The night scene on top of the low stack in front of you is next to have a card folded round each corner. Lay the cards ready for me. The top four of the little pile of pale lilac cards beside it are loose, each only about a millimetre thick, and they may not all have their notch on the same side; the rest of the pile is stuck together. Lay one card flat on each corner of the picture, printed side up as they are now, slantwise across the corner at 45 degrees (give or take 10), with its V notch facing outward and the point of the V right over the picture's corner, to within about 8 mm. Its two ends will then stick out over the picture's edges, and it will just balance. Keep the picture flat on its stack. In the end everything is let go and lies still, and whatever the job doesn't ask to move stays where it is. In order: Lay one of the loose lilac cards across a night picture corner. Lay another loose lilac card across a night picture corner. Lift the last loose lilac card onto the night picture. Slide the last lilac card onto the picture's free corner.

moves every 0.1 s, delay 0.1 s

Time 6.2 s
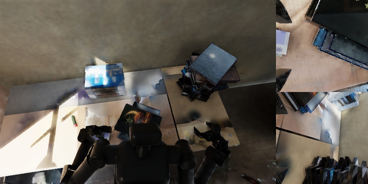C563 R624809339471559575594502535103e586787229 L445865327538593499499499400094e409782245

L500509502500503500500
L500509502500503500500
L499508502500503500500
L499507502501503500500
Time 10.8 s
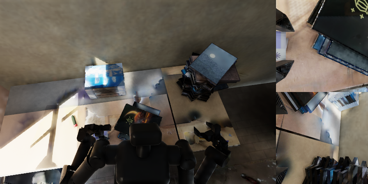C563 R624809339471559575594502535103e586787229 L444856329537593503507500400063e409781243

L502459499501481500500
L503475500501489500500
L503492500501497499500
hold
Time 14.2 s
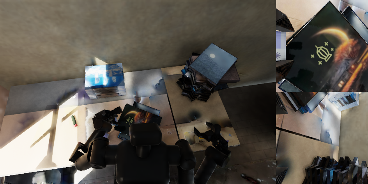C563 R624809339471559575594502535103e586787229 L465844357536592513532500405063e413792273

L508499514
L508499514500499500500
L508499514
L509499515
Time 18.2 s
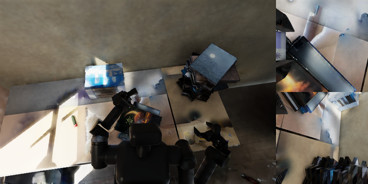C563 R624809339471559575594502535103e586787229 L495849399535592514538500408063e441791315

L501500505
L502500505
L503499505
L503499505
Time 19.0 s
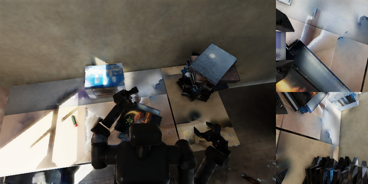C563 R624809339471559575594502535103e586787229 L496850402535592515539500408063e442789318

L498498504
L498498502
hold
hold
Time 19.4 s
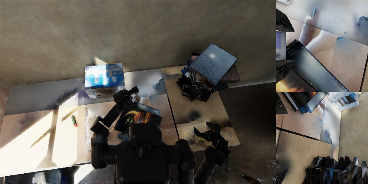C563 R624809339471559575594502535103e586787229 L497850403535593516539501408063e442788319

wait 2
L500503501e501500501
L500510502501501500500e501501499
L500512502e502502498
L500508499e502501499
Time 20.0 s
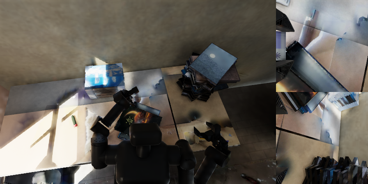C563 R624809339471559575594502535103e586787229 L496852404535592517539502408063e441788319

L501503499
hold
hold
hold
L500501500500500500514
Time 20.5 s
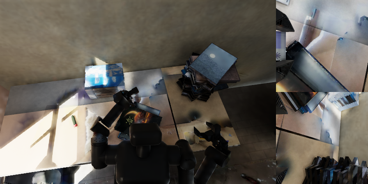C563 R624809339471559575594502535103e586787229 L497853404535592516539502408063e442788319

L500501500500500500514
L500501500500500500511
L500500500500500500505
hold
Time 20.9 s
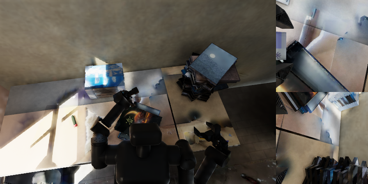C563 R624809339471559575594502535103e586787229 L497853404534592516539502408075e442788319

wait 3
L500495500
L500490500
L489479484500507504517
L477470467499513508517
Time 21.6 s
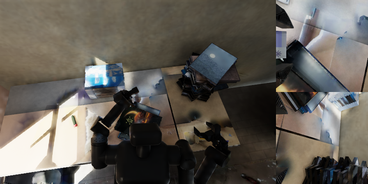C563 R624809339471559575594502535103e586787229 L496850402534593515537501407078e439788319

L469467462499514510513
L468467462499515509505
L469467462500515509500
L468468462500515510500
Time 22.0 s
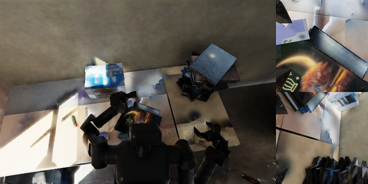C563 R624809339471559575594502535103e586787229 L485838386526596506517502401093e423781318

L469468461499515510500e455463498
L468467462499514509500e457458498
L467464464500514510500
L468465463500515510500
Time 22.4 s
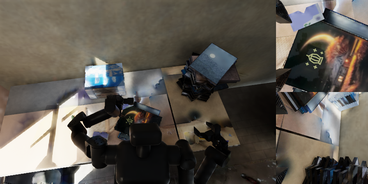C563 R624809339471559575594502535103e586787229 L473825369514599499495500400093e407769317

L481479479500509506500
L492493496e492487499
Le497493501
L499498502
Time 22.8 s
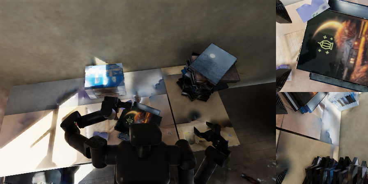C563 R624809339471559575594502535103e586787229 L467818362507600498485499401093e400761315

hold
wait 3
L499502500e498501497
L497507498e497503493
L494514496500499499500e496506488
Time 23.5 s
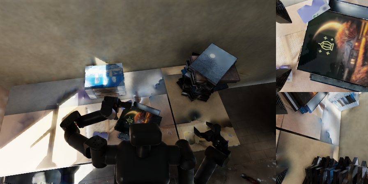C563 R624809339471559575594502535103e586787229 L467818362507600499485500401093e399761314

L490522494e494509482
L487529490498499499500e493511477
L484535486498498498500e492512472
L481539482498497499500e491510468
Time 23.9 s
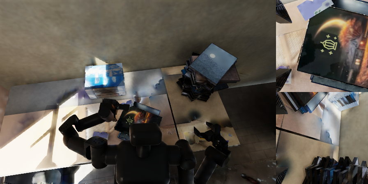C563 R624809339471559575594502535103e586787229 L463827361509600500485501401093e397764308

L477542477497498500500e491508466
L476543474497498500500e490506464
L473543470498498500500e490502462
L473543466e490498463
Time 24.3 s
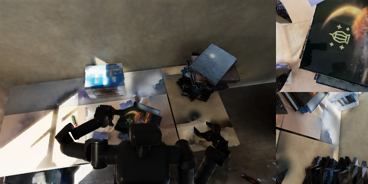C563 R624809339471559575594502535103e586787229 L454842355510599500488501401093e392767295

L472541464497499501500e490494465
L473537463497499501500e491492469
L475533463e492489471
L477530463498501501500e492487475
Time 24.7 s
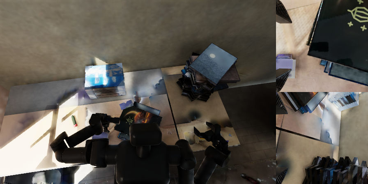C563 R624809339471559575594502535103e586787229 L444856344510599500488501401093e388764282

L480526465e493486479
L482521468498501500500e494486483
L485517472498502500500e495487486
L488513476e496489489
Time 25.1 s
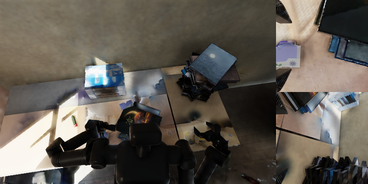C563 R624809339471559575594502535103e586787229 L437865333510599499486501401093e385760275

L492509482499501500500e497492493
L495506489e498494495
L497504493e499497498
L499501497
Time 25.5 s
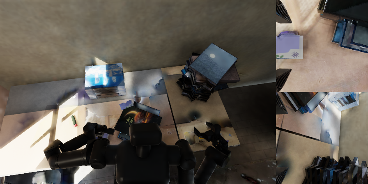C563 R624809339471559575594502535103e586787229 L434868328510599499485500401093e384757272

hold
hold
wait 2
L504505499
L507510499
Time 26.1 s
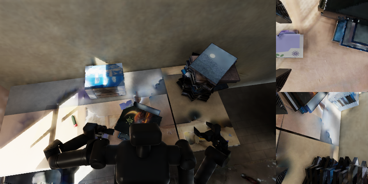C563 R624809339471559575594502535103e586787229 L434868327510599498484500401093e384757272

L510512499500500501500
L509512500
L511512500500500500500
L509512500500500501500
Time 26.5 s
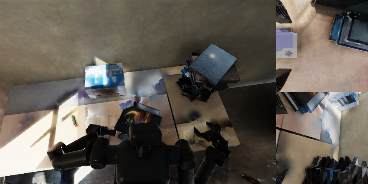C563 R624809339471559575594502535103e586787229 L437873326509600498484500401093e387763271

L510511500
L511511500500501501500
L507510501500501501488
L504509501500500500488
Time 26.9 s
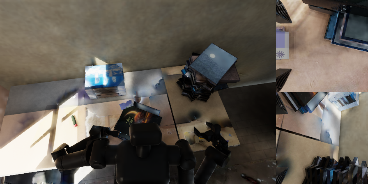C563 R624809339471559575594502535103e586787229 L441878326507600498483500401092e390769270

L500506501500499500466
L500502501500500500472
L501500501500500500481
L500500501500500500494
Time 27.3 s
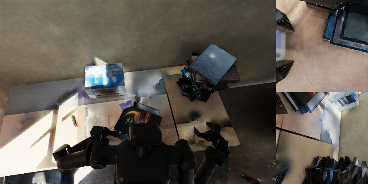C563 R624809339471559575594502535103e586787229 L441879326507600498483499401063e392771270

L500501500501500500495
L500500501501500500495
L500500500500500500495
L500494500500500500505
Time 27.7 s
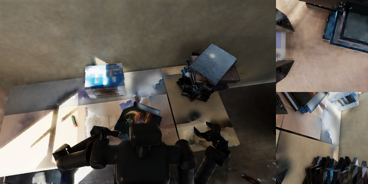C563 R624809339471559575594502535103e586787229 L441879326507600499484500401063e391770270

L500487500
L496477500
L492470500
L493459501500509500500
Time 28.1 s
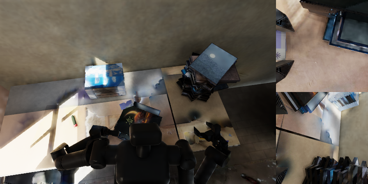C563 R624809339471559575594502535103e586787229 L441873326507600499484500401063e389765271

L496452499500517501500
L496448500500520501500
L497448499500521501500
L509456498501521502500
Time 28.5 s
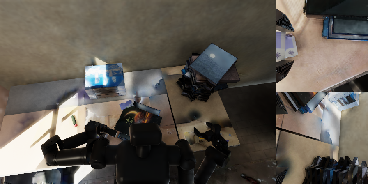C563 R624809339471559575594502535103e586787229 L440854326508600497463500407063e382749277

L522464494501521502500
L535468492500520499500
L536467494501520499500
L538467496502519498500
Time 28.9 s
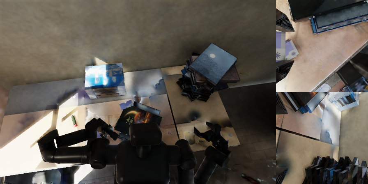C563 R624809339471559575594502535103e586787229 L448839322504600494436498423063e381743280

L538467496501519498500
L525480501501511498500
L512492506503503498500
L501498503
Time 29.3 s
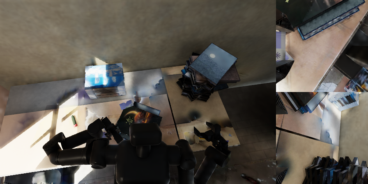C563 R624809339471559575594502535103e586787229 L459829320504600494422499437063e384755279

hold
hold
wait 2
L502501499499500499500e501502500
L508505499498502497500e503508501
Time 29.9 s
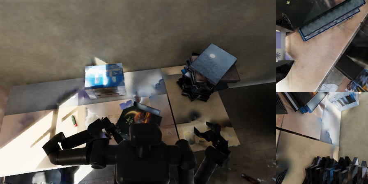C563 R624809339471559575594502535103e586787229 L460829320504600494422500438063e384756279

L517509499498504495500e507518502
L527512499498506493500e512527504
L537515498497510491500e517534509
L548516497497514489500e523539515
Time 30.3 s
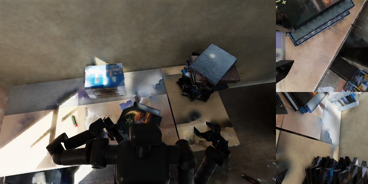C563 R624809339471559575594502535103e586787229 L468833318511599490417504444063e388763280

L558514496498518488500e529542522
L566511493499523488500e536541530
L571508490500528488500e542538539
L571505487502532489500e547532546
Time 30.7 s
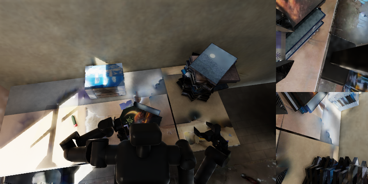C563 R624809339471559575594502535103e586787229 L491839313523595480406516470063e400779289

L567503484505536491500e551524551
L559503482507539493500e554515554
L548505482509541496500e556506555
L535508485511541500500e556497553
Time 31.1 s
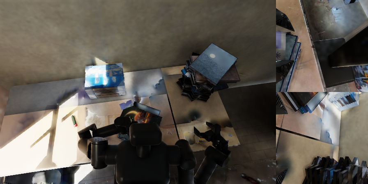C563 R624809339471559575594502535103e586787229 L516841302521594472407528523063e421788307

L523511490513540502500e554489550
L512513496514538504500e550483544
L502514505514534506500e546480537
L496513511513529507500e540479530
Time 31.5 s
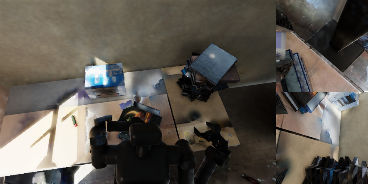C563 R624809339471559575594502535103e586787229 L523846297505598481434518573063e442784324

L494511514512523507500e532481523
L494508514509517506500e524484516
L495505511506511504500e514490510
L498502507503504502500e506495504
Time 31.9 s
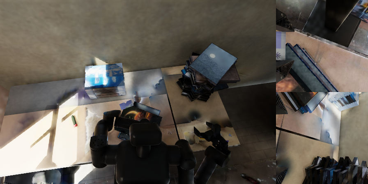C563 R624809339471559575594502535103e586787229 L521850301493600495458502591063e454778331

L500500503
hold
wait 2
L500504502e500501499
L501511502e501503497
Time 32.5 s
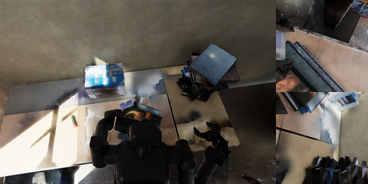C563 R624809339471559575594502535103e586787229 L521851302492600497460500591063e455777332

L501513501e501504496
L500508499e500503498
L500503499
hold
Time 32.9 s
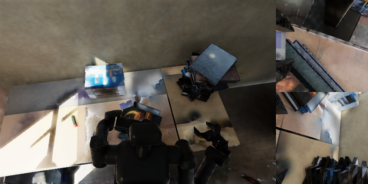C563 R624809339471559575594502535103e586787229 L521854303492600497459500591063e456778331

hold
hold
L500500499500500499514
L500500499500500499514
L500500499500500500511
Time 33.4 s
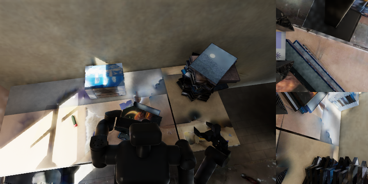C563 R624809339471559575594502535103e586787229 L521854303492600497460500591068e456778331

L500500500500500500505
hold
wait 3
L500495500
L500490500
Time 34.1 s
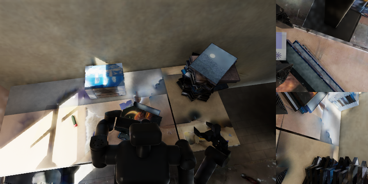C563 R624809339471559575594502535103e586787229 L521854302492600497460500592076e455778332

L486482505500492500517
L471477509501483500517e457480511
L462476512501480500513e447473510
L460475515501481500505
